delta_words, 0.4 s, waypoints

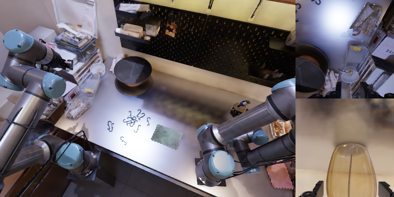R 632 970 565, 14 48 87, -99 0 16, 87. L -410 602 597, 4 87 49, -100 2 6, 33. Camera 1038, 0 83 56, 100 0 0

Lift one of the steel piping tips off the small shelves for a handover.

R left 10 up 70 near 52 tipnear 4 ccw 1 tipleft 1 open 1 L close 1
